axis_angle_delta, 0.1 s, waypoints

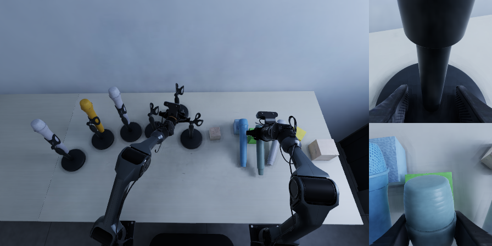R 424 -316 102, 39 3 -92, -4 -100 -5, 44. L 596 78 32, 82 -20 -53, -24 -97 -1, 47. Camera 4 1 967, 48 4 -87, 2 -100 -3

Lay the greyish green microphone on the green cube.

right position: 0.2 0.2 -1.8; rotation: 0.64 0.39 -0.67 0.8; gripper: 0.0
left position: -1.5 0.5 1.5; rotation: -0.41 -0.83 0.38 1.9; gripper: 4.8
